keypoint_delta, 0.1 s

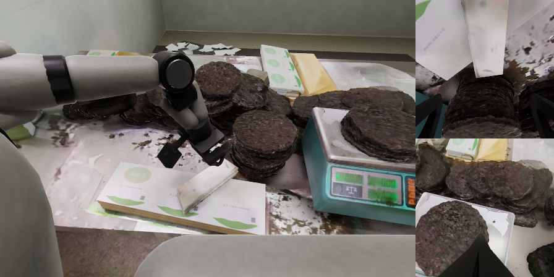R 605 197 411, -7 67 74, 100 0 9, 0. L 1 413 352, 21 97 16, -62 0 79, 89. Base. Camera 628, 0 72 70, 100 0 0

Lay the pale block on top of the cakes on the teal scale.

R500500500 L497529496496502500504499495
